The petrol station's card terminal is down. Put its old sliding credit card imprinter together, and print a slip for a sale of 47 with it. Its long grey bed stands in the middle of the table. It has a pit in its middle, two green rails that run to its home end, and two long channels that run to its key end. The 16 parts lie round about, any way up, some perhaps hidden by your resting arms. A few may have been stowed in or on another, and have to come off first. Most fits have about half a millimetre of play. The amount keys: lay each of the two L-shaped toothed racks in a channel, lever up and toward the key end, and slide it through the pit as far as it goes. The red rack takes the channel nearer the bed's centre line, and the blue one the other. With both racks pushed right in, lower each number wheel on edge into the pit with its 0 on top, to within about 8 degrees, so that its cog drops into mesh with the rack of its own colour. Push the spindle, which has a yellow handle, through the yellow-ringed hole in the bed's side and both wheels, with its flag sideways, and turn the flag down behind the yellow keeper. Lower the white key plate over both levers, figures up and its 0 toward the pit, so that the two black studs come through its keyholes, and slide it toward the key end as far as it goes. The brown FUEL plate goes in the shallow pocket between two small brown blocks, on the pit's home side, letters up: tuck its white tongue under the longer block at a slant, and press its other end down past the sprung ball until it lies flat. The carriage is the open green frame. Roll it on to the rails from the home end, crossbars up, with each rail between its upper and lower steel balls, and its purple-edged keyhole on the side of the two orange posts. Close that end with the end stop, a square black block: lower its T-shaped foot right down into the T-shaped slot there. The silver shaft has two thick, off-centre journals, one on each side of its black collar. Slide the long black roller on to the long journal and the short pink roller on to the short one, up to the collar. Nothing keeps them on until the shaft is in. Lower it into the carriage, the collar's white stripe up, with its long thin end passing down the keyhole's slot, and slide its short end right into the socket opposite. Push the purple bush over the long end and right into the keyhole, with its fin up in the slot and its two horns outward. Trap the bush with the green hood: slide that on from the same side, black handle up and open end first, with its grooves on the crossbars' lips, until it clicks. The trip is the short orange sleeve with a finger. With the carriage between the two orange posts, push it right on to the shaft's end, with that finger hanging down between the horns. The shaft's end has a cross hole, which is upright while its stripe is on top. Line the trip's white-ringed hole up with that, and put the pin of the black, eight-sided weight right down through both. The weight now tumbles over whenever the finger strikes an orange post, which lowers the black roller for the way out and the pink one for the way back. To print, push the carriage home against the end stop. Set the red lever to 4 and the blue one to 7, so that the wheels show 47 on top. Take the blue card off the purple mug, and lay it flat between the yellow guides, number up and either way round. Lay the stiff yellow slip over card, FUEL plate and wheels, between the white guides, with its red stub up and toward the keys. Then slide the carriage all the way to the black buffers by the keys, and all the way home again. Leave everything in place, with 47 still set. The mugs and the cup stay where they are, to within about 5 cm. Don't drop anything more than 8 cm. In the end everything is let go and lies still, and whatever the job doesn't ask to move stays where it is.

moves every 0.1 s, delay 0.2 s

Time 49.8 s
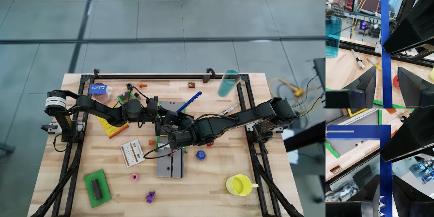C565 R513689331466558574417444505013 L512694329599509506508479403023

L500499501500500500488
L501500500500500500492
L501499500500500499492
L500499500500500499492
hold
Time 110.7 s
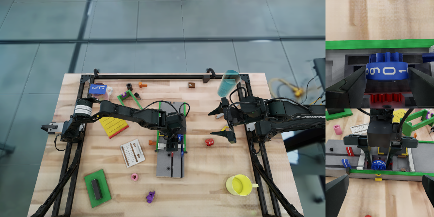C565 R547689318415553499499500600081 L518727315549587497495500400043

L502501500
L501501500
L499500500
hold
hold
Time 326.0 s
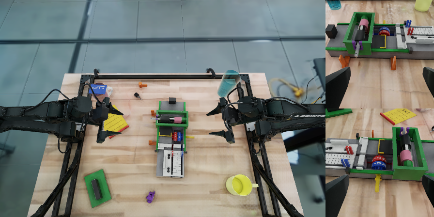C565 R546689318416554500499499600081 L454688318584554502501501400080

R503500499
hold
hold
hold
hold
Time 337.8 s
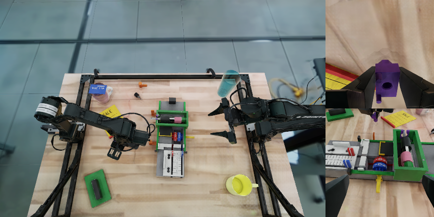C565 R547689317415552499498499600081 L444727308475597508466499406024

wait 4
L500502500
L500504500
L500505500
L500505500
L499505500
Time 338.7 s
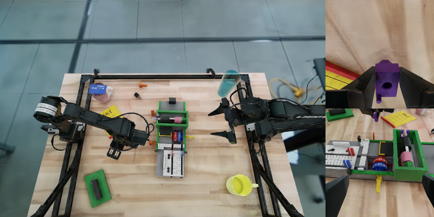C565 R547689317415552499498499600081 L444728308475597508466499406024

L499505500501501499490
L499505500
L500504501
L501502500
hold
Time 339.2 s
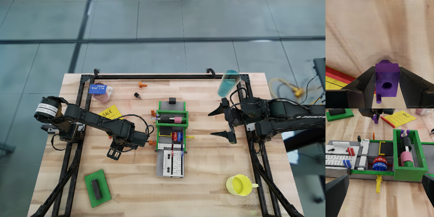C565 R547689317415552499498499600081 L444730308476597509465500406024

hold
hold
L499500500500500500514
L499500500500500500512
L500500500500500500510
hold
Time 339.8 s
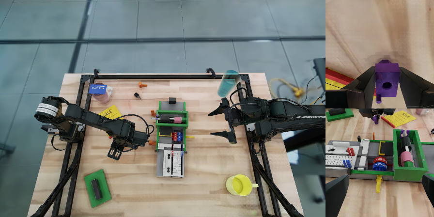C565 R547689317415552499498499600081 L444730308476597509465500406034

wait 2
L502490499
L504480498
L505480498500500500540
L503486499500500500540
L502493500500500500534
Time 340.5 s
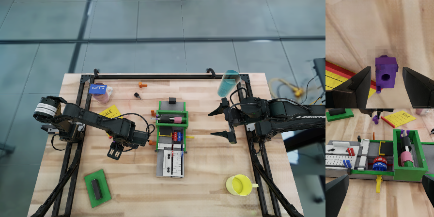C565 R547689317415552499498499600081 L445725308476597509465500406046

L501498500500500500515
L500500500500500500505
hold
hold
L500489500500500500483
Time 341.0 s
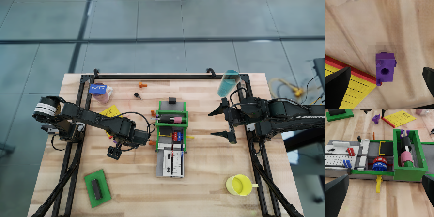C565 R547689317415552499498499600081 L445723308476597509465500406080

L500478500500500500483
L500483500500500500489
L500494500
hold
hold
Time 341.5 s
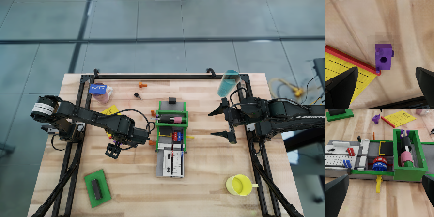C565 R547689317415552499498499600081 L445718308476597509465500406064

hold
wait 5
L499501500501503500500
L496503498503512501500
L492507497507523502500
L490509497510534503500
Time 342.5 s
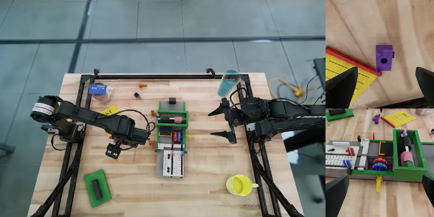C565 R547689317415552499498499600081 L445718307476596512460501408064

L489510497513541504500
L489508497515546506500
L491506496517549507500
L494504497518550507500
L496502496518548507500
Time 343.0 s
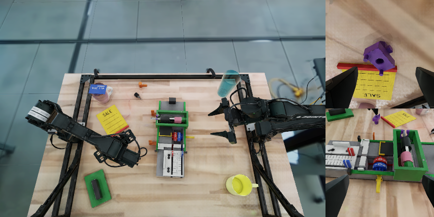C565 R547689317415552499498499600081 L440722305490588546409511459064

L498500495518543507500
L498498495516536506500
L499498496513527504500
L500498497508516503500
L500499499504507501500
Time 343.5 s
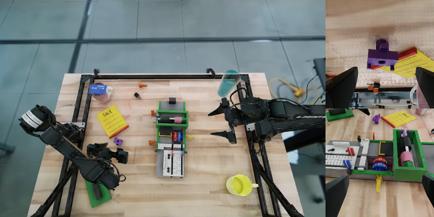C565 R547689317415552499498499600081 L438722303521573565405501530064

hold
hold
hold
hold
hold
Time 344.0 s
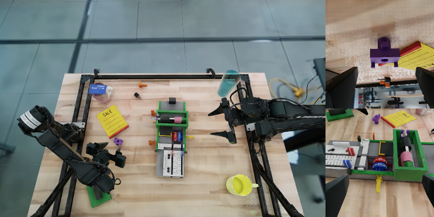C565 R547689317415552499498499600081 L438722303525571566406499535064

L501503503
L502506505
L502507506
L502506505
L502506505
L502504504
L501504504
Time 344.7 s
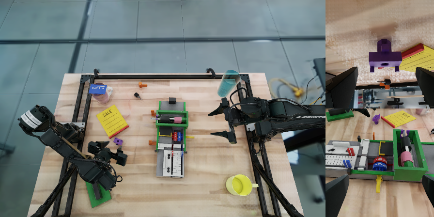C565 R547689317415552499498499600081 L439725305525571566406500535064

L501504503
L501504503
L501503503
L501504504
L501504504
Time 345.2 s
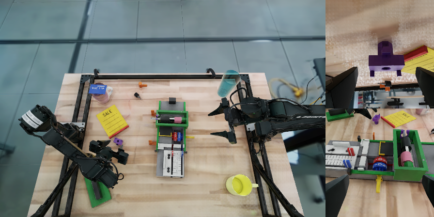C565 R547689317415552499498499600081 L440726307525571566406500535064

L501504504
L501503503
L502503503
L501504503
L501504504
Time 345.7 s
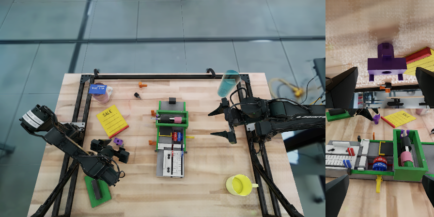C565 R547689317415552499498499600081 L441728308525571566406500535064

L501504503
L501502502499500500460
L500501501499500500460
L499500500500500500460
L499500500500500500460
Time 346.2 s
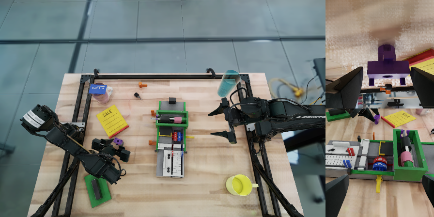C565 R547689317415552499498499600081 L441729310525571566406500535041

L500501500500500500460
L500501500500500500460
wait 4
L500486500
L500472501
L500463500
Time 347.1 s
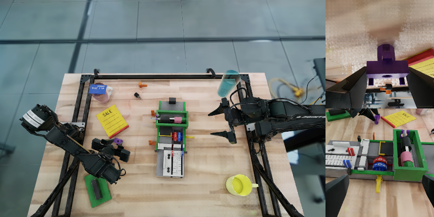C565 R547689317415552499498499600081 L441728310525571566407500535041

L500461500
L500476500
L501491500
hold
hold
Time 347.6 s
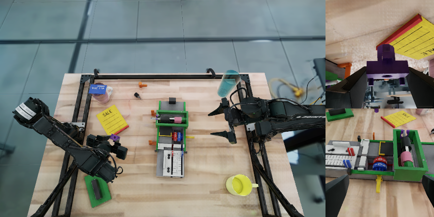C565 R547689317415552499498499600081 L441715310524571566406500535041

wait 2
L500501501499498499490
L500505502494492497490
L500510505486484495490
L501513506479477491490
L504515507475471488490
